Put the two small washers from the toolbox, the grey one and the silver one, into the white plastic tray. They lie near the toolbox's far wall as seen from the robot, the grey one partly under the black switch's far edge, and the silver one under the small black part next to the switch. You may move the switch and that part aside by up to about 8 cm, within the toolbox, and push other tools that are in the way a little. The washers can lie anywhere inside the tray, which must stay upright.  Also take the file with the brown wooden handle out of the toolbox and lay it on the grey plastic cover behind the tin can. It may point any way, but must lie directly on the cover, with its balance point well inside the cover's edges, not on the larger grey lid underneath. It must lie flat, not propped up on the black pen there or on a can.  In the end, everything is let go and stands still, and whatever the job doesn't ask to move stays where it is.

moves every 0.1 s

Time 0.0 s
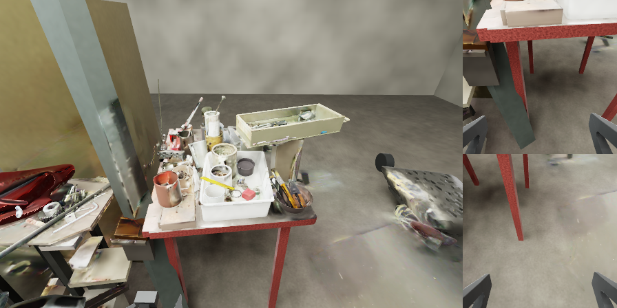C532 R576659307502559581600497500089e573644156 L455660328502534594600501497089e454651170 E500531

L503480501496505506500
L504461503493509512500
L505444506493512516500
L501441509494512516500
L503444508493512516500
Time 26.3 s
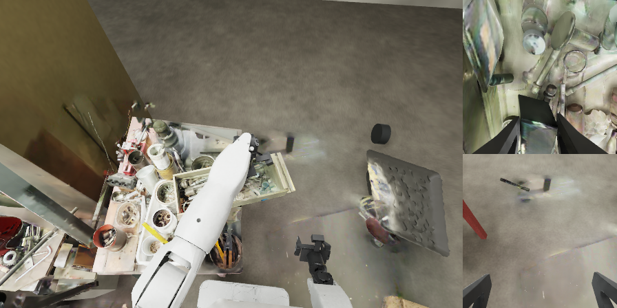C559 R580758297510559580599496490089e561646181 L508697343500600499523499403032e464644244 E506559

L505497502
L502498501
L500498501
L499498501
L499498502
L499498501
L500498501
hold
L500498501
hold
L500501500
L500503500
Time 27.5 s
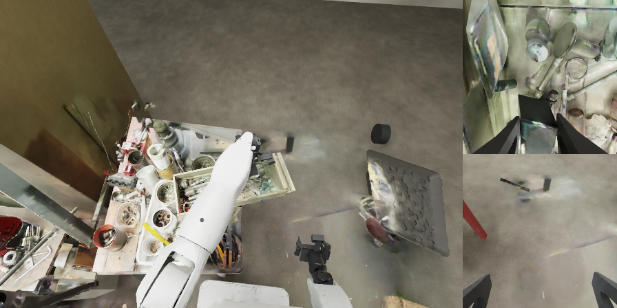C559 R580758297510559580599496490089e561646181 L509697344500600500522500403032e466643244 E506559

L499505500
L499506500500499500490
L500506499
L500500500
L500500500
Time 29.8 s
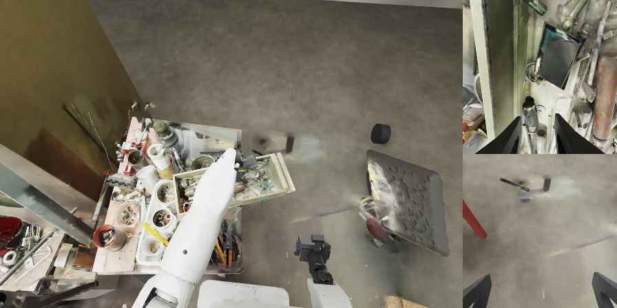C559 R580758297510559580599496490089e561646181 L493694342493597525529526408028e460647227 E506559

L491500494510499500493
L483499496511498501500
L487504492504499501500e505500480
L491504495e508499489
L493502499
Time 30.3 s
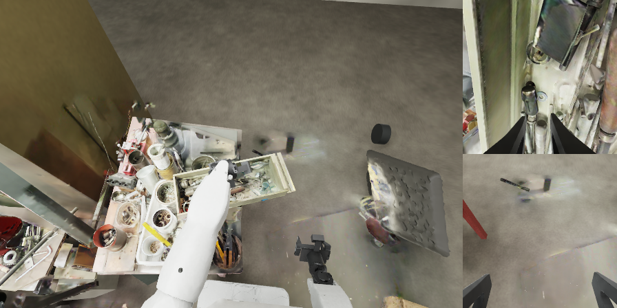C559 R580758297510559580599496490089e561646181 L487695341492593535530535411022e461648218 E506559

L496501501
L494501500
L492502499
L492503499
L493503500
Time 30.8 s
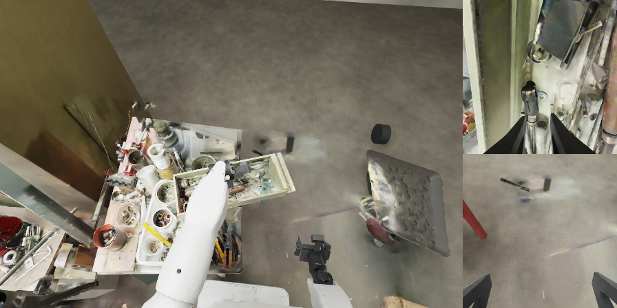C559 R580758297510559580599496490089e561646181 L486696341493593535530535412022e461648217 E506559

L493502500
L495501500
L497500500
hold
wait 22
L499500502500499500500
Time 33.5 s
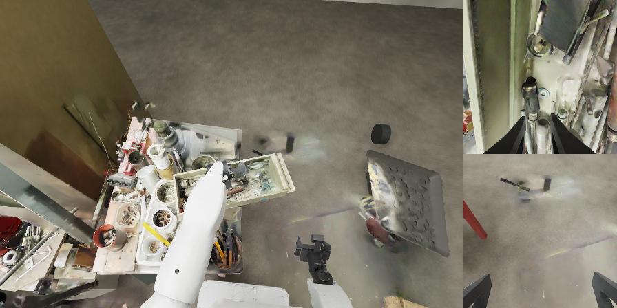C559 R580758297510559580599496490089e561646181 L484697341493593535530536411022e460648217 E506559

L498502504
L499503504
L500502505501498500500
L500502506
L500502504
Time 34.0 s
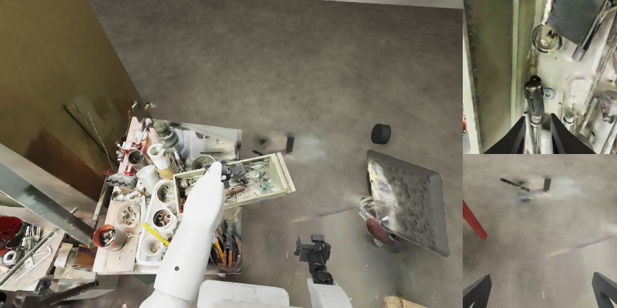C559 R580758297510559580599496490089e561646181 L482700342491593535531536412022e460648218 E506559

L502502503
L503503504
L502502503
L501502502
L502503502
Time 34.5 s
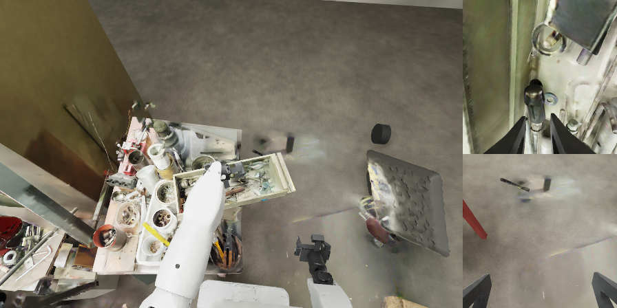C559 R580758297510559580599496490089e561646181 L482702343491593535531536412022e460648219 E506559

L502505501
L503505501
L503504502
L503505501
L503504501
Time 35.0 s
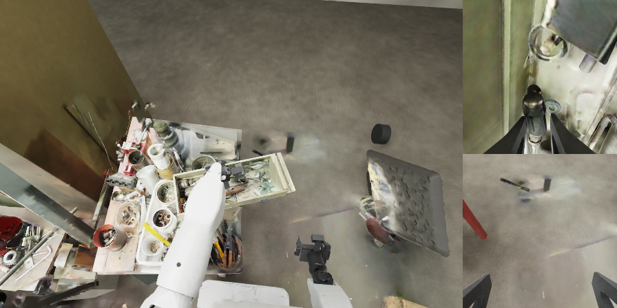C559 R580758297510559580599496490089e561646181 L482705344491593536531537413022e461648219 E506559

L500500500
L500500500
L500500499
L501499498
L501498498
L501498499
L501497500500500500495
L501495500500500500495
L501496500500500500487
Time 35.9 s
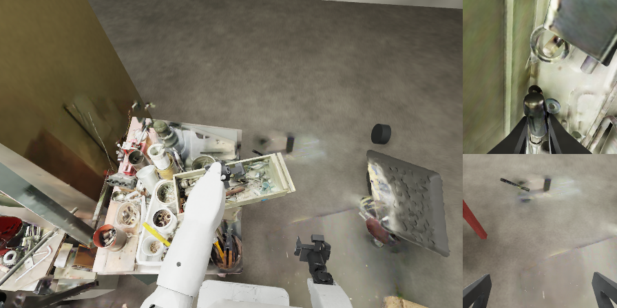C559 R580758297510559580599496490089e561646181 L482704344491593536532537413018e461648219 E506559

L502496500500500500489
L501497500500500500491
L501497500500500500491
L501497500500500500491
L502490497
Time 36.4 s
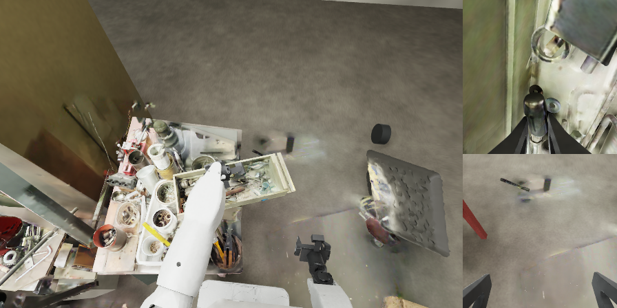C559 R580758297510559580599496490089e561646181 L482704344492593536532537412017e461648219 E506559

L502482494
L497480491499501500490
L491483487496501499490
L482489486494502499490
L478493488494502500490
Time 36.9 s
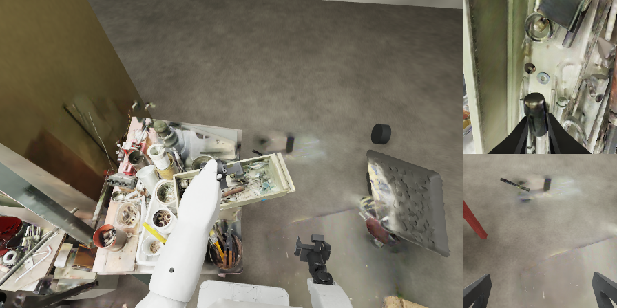C559 R580758297510559580599496490089e561646181 L479696339494595530530531410017e457648217 E506559

L479496490494502500490
L488498494496501500490
L492500495497501500490
L493502495497502500490
L492502495497502499490
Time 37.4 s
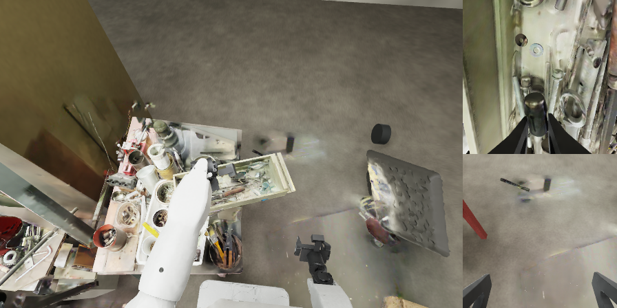C559 R580758297510559580599496490089e561646181 L474697336495597524528525407017e452648218 E506559

L493502495e498499497
L494504496e501499496
L498506496
L499507497
L499506498
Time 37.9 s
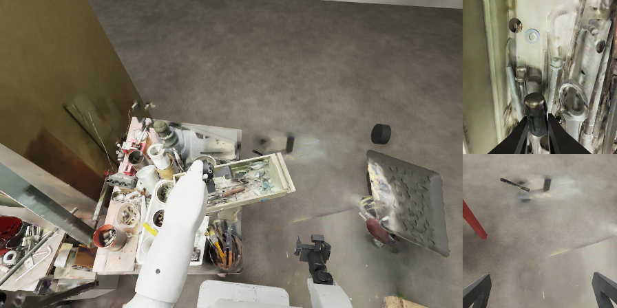C559 R580758297510559580599496490089e561646181 L471699335495597523527524407017e451648217 E506559

L500503498
hold
hold
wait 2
L500500499500500500514
L500500499500500500506
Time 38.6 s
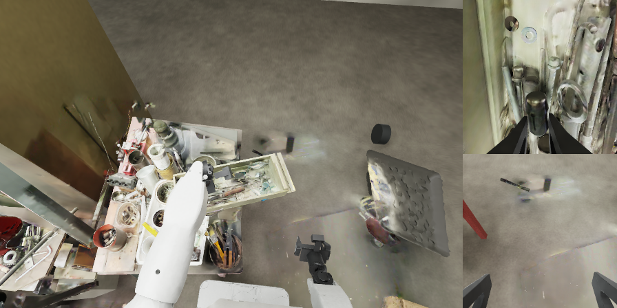C559 R580758297510559580599496490089e561646181 L471699335495597523527524407022e451648216 E506559

hold
hold
hold
hold
L500488500
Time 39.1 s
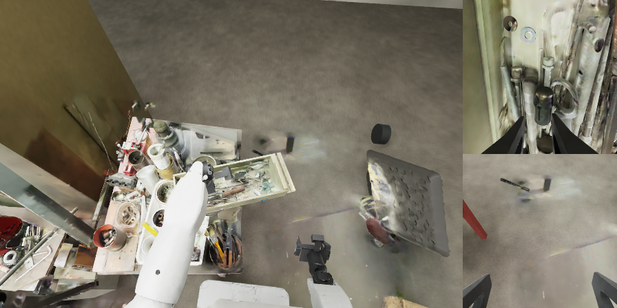C559 R580758297510559580599496490089e561646181 L471699335495597523527523407023e452648217 E506559

L501479500
L514478506496502500489
L525484513492503499489
L521489515495502499494
L516491518497502499488
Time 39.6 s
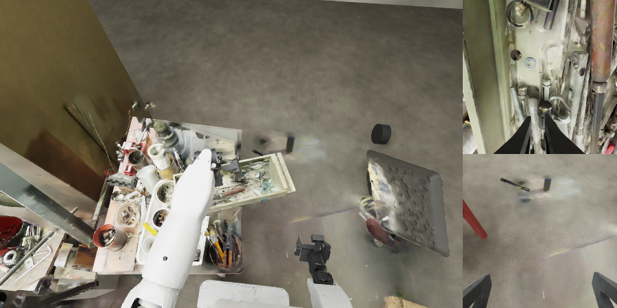C559 R580758297510559580599496490089e561646181 L479693337497599515524515404007e454648225 E506559

L517499512495502500488
L520502510493502499500
L520496512495502499500
L511495509e500496516
L504501505e496497509
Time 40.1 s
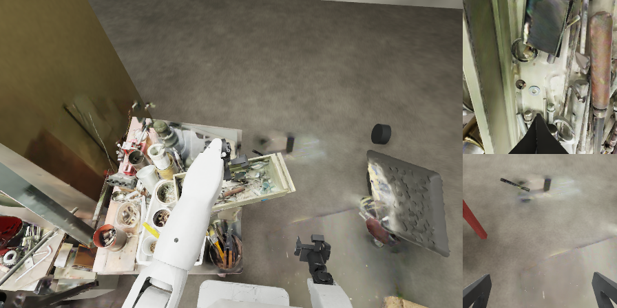C559 R580758297510559580599496490089e561646181 L487694341499600507521507402000e457647233 E506559

L501505503
L498508502
L499506503
L500505503
L501504503
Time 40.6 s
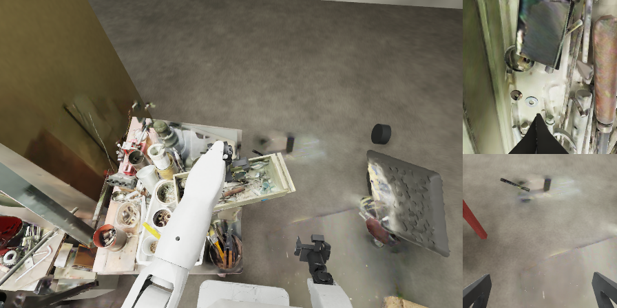C559 R580758297510559580599496490089e561646181 L487699341498600506521507402000e457647234 E506559

L500503503
L500501503
L501498502
L501497502
L501496502e496498503
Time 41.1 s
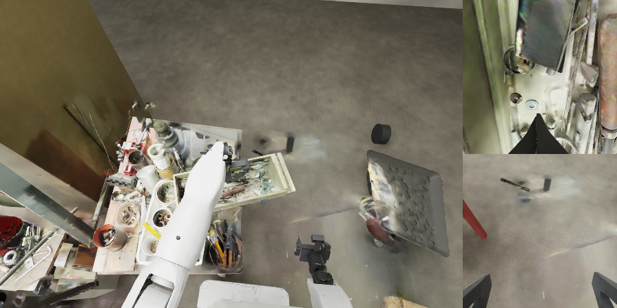C559 R580758297510559580599496490089e561646181 L487700341498600506521506402000e457646234 E506559

L500497502
L499496503
L498497503
L498498501
L499498500
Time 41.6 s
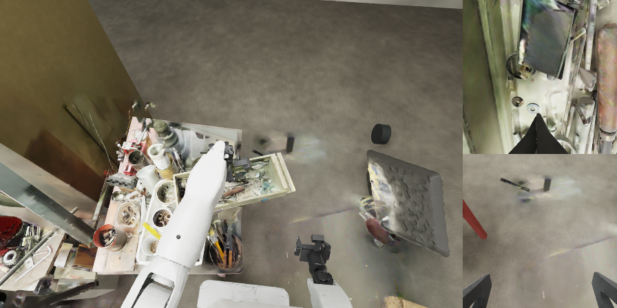C559 R580758297510559580599496490089e561646181 L488700342499600507521507402000e457646235 E506559

hold
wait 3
L500501502
L500504504
L500504504
L501504503
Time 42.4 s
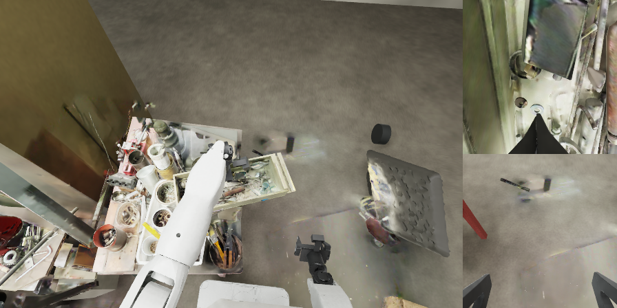C559 R580758297510559580599496490089e561646181 L487701343498600507522507403000e457646235 E506559

L501504503
L501503502
L501503501
L501505501
L501506500
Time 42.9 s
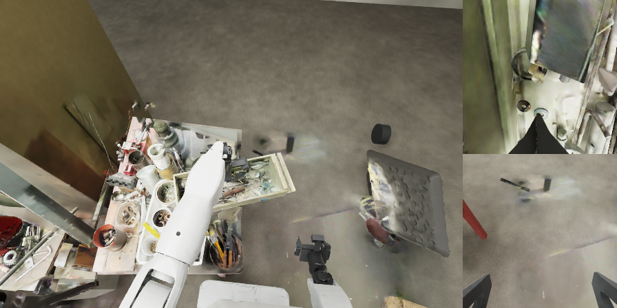C559 R580758297510559580599496490089e561646181 L486704344497600507522507403000e457646236 E506559

L502506500e496498502
L503506500e497498502
L501506500
L499506501
L500500500
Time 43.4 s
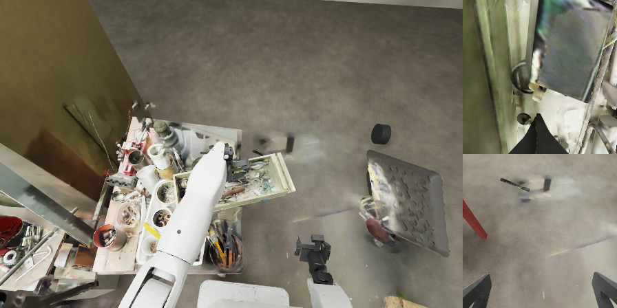C559 R580758297510559580599496490089e561646181 L488705344499600508521508403000e457646237 E506559

L500500500
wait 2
L500502498
L500504498
L501503497
L502502496
L504502492
L506502489
L507503486
L508503486
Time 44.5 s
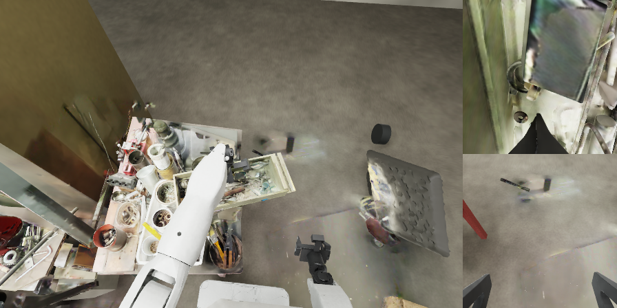C559 R580758297510559580599496490089e561646181 L488705343498600509522509403000e457646236 E506559

L506497488
L505491492
L502488495
L501485500498500499500
L501488501497500499521
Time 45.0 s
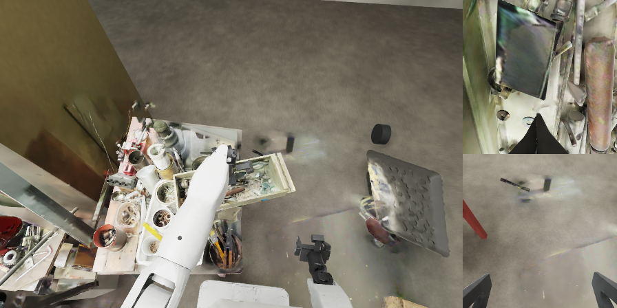C559 R580758297510559580599496490089e561646181 L491703339500600504521504402002e457646234 E506559

L501491503497500499521
L500493504499500499517
L500496502
L499498500
L500498500
L499498500
L500498501
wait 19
L497499500
L495501501
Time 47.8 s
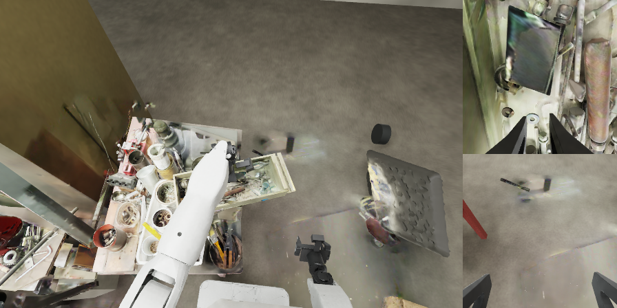C559 R580758297510559580599496490089e561646181 L491701340500600502521502402020e457646236 E506559

L493501501
L493502502
L493504502
L495503501
L497504500
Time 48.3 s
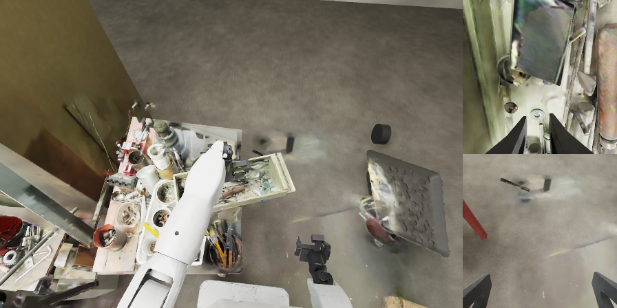C559 R580758297510559580599496490089e561646181 L488702341500600502521502402020e456646236 E506559

L499505500
L499507500
L500507500
L500507500
L501507500
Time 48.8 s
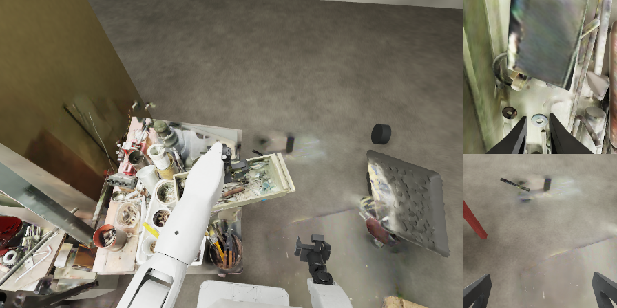C559 R580758297510559580599496490089e561646181 L487706341500600502521502402020e456646236 E506559

L501507500
L500500500
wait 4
L500501499
L500501499500500500495
L500500500500500500495
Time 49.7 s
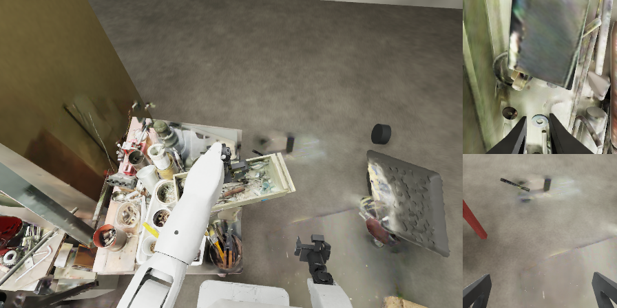C559 R580758297510559580599496490089e561646181 L487706341500600502522502402018e456646236 E506559

L500500500500500500494
L499500500500500500494
L499500500500500500495
L500501500500500500495
L500500500500500500495
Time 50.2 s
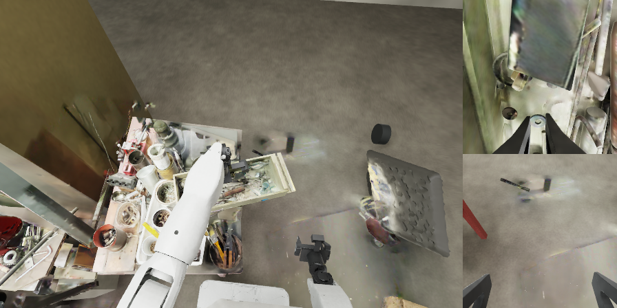C559 R580758297510559580599496490089e561646181 L487706341500600502522502402013e456646236 E506559

L500500500500500500495
L500500500500500500507
hold
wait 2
L500493499
L500486498
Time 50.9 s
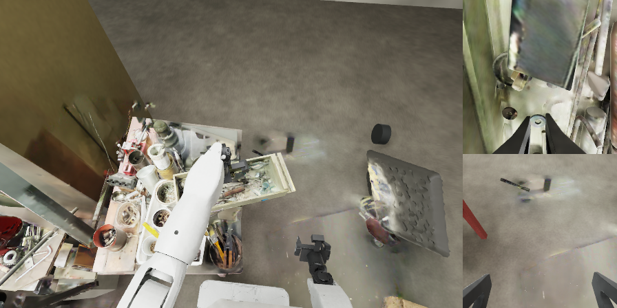C559 R580758297510559580599496490089e561646181 L487705341501600502522502402013e455646235 E506559

L498466489506503502500
L496449483513506505500
L489447468514509506500
L483455458512510505500
L480472457506509504500
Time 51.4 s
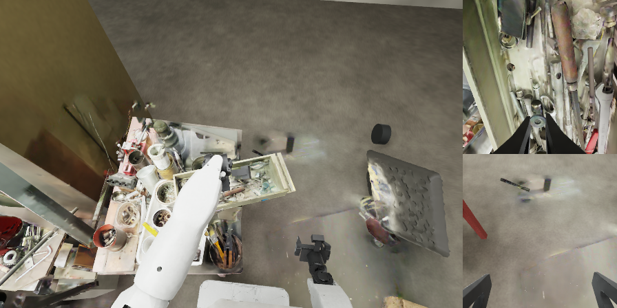C559 R580758297510559580599496490089e561646181 L484684330496597523509523403013e444647220 E506559

L480486460502508503500e461494467
L480492464500507502500e463492472
L485492475500505502500
L485495474499505502500
L484497470499506501500
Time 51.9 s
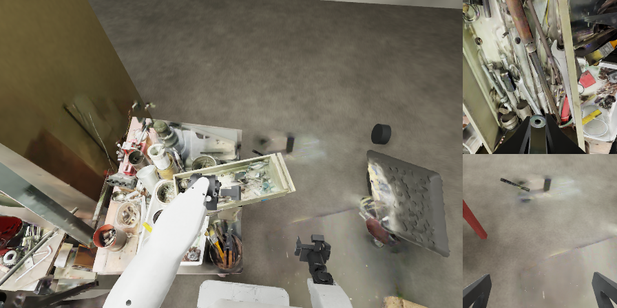C559 R580758297510559580599496490089e561646181 L476681316495597525498525403013e430645208 E506559

L483497464499507501500
L484501471498504502500
L485499473498504502500e472487481
L484496471499506501500e468484479
L480495466500507502500
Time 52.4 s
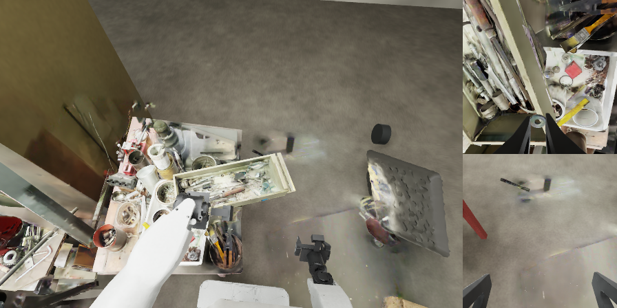C559 R580758297510559580599496490089e561646181 L469681302496597525489524404013e418640196 E506559

L483500471499505503500
L486501471498505502500
L485499471499507501500
L482500464499508501500
L484503471498505502500e473478482
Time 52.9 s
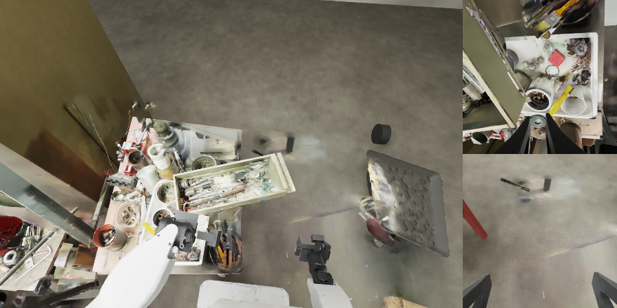C559 R580758297510559580599496490089e561646181 L461683288495597525478523405013e407631184 E506559

L487513478497503502500e481484488
L488521486498503501500
L485529483498502501500
L489521483497501500500
L493522490497501500500
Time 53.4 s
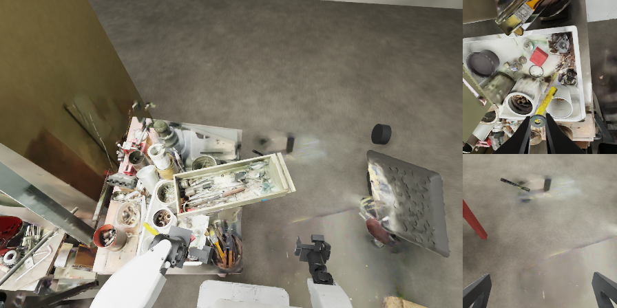C559 R580758297510559580599496490089e561646181 L456693281496597523475521406013e402626178 E506559

L495528499498501500500
L493534501497500500500
L496525500
L499519501
L500516501
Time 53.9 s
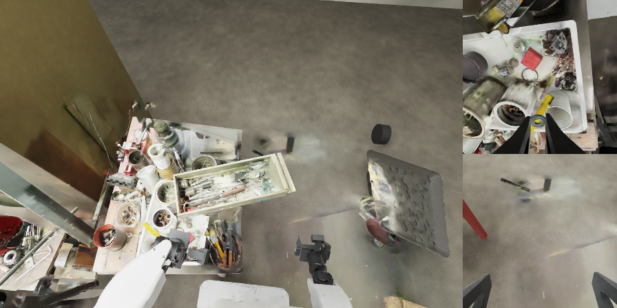C559 R580758297510559580599496490089e561646181 L453706281495598521474519405013e403627178 E506559

L499516500
L500513500498500500500
L501510501
L501507502
L501505502
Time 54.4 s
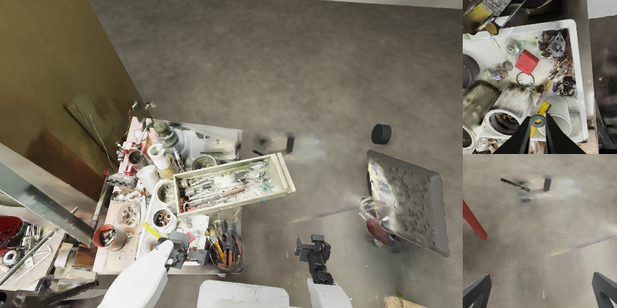C559 R580758297510559580599496490089e561646181 L452713281495598520474518405013e405629179 E506559

L501505501
L501505501
L501505501
L501503501
L502499501
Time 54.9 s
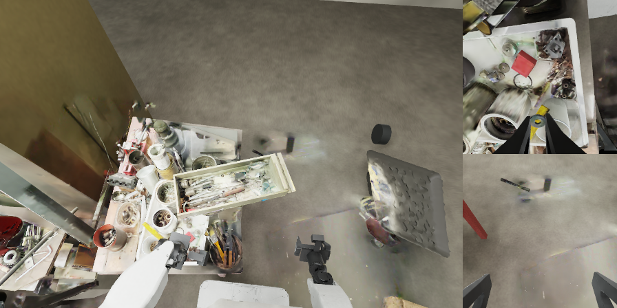C559 R580758297510559580599496490089e561646181 L451716281495598520474518405013e406629179 E506559

L503497502
L502497502
L503497501
L502497501
L502497501
L501498500
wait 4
L498513500498500499500
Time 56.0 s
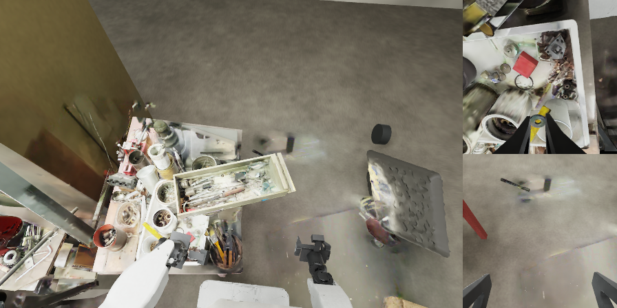C559 R580758297510559580599496490089e561646181 L452717281495598519474517405013e406630180 E506559

L495528500
L492538501498499499500
L494526501
L495525503498500500500
L494530506498500499500
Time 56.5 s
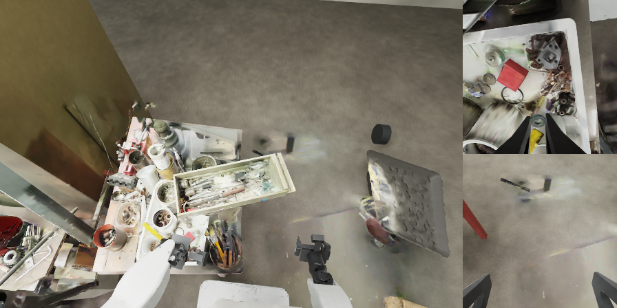C559 R580758297510559580599496490089e561646181 L449731281497599515474514404013e409633183 E506559

L491536506497499499500
L493525505
L495521506498500500500
L496520506
L495520506
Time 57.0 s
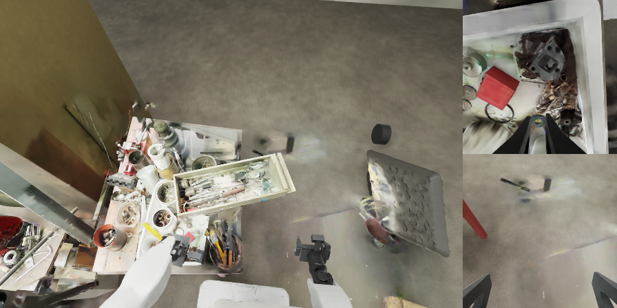C559 R580758297510559580599496490089e561646181 L447744283498599511474510404013e413636189 E506559

L495516505499500500500
L497513503
L498509503
L499507504
L500507502
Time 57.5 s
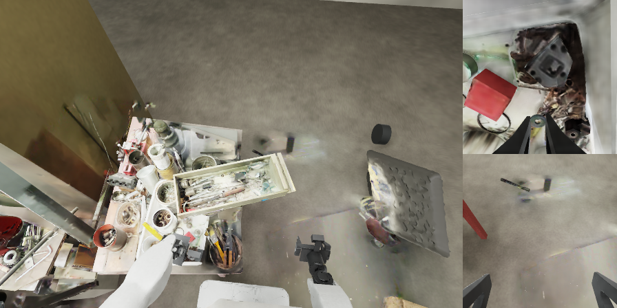C559 R580758297510559580599496490089e561646181 L446750284498599510474509404013e416638192 E506559

L499507502
L499507502
L498507502
L499504502
L499501502500500500514
